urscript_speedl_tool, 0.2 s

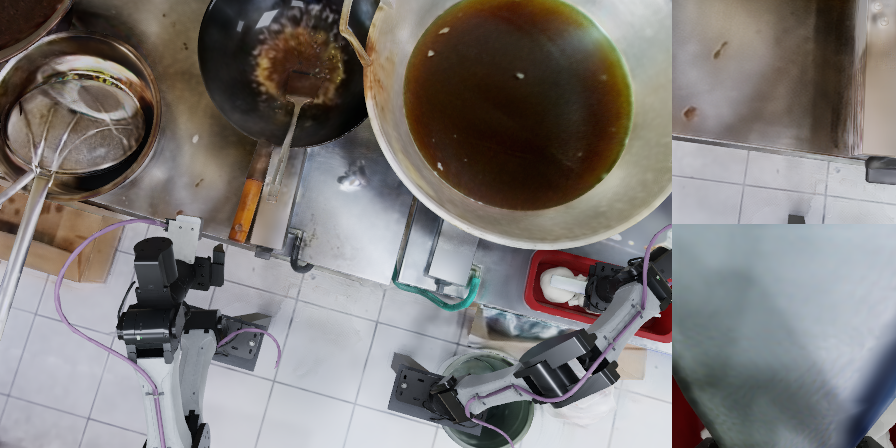R 551 1316 21, -1 100 0, -22 0 -98, 37. L -260 1102 97, 9 81 57, 99 0 -15, 89. Camera 1384, 0 99 12, 100 0 0

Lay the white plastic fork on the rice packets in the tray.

speedl(in_tool([0.000, 0.000, 0.000, 0.00, 0.00, 0.00]), a=5) # right
rq_move(160) # right
speedl(in_tool([0.000, 0.000, 0.000, 0.00, 0.00, 0.00]), a=5) # left
rq_move(1) # left
